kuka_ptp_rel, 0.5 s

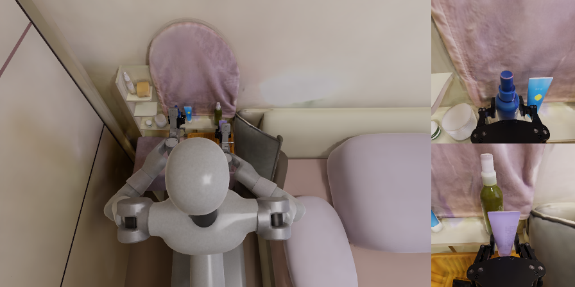R joints 22 27 -55 -98 46 9 -53, 549 -87 61, 96 2 -26, 2 -100 0, 34. L joints -28 28 46 -92 -48 14 41, 617 162 97, 97 1 -26, 1 -100 0, 40. Camera -162 -22 1141, 50 -2 -87, -1 -100 2

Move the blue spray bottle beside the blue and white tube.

R: GRIP(19.3)
L: PTP_REL {A1 4.37, A2 -1.91, A3 3.14, A4 -7.34, A5 3.01, A6 0.79, A7 7.15}
L: GRIP(27.9)
